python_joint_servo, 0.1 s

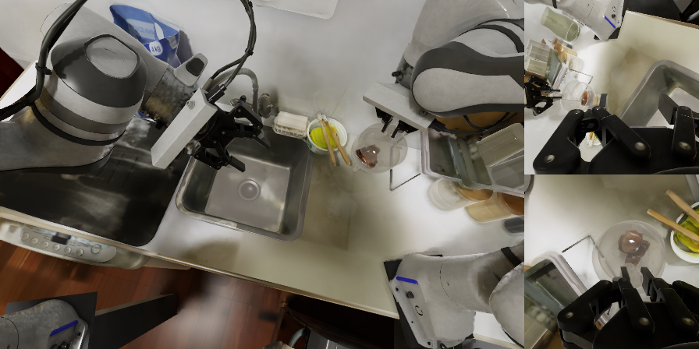R joints 19 -15 -4 -147 -12 123 74, 375 -406 380, -11 -19 -97, 78 59 -21, 24. L joints -25 2 -22 -131 -71 131 -6, 293 -37 449, -31 -73 -61, -29 69 -67, 72. Camera 73 2 885, 38 -10 -92, -12 -99 6
right.servo_j([0.336, -0.257, -0.063, -2.573, -0.208, 2.142, 1.299])
right.gripper.move(0.024)
left.servo_j([-0.435, 0.032, -0.382, -2.288, -1.246, 2.282, -0.107])
left.gripper.move(0.072)

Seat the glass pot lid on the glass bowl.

right.servo_j([0.334, -0.241, -0.065, -2.609, -0.211, 2.217, 1.309])
right.gripper.move(0.000)
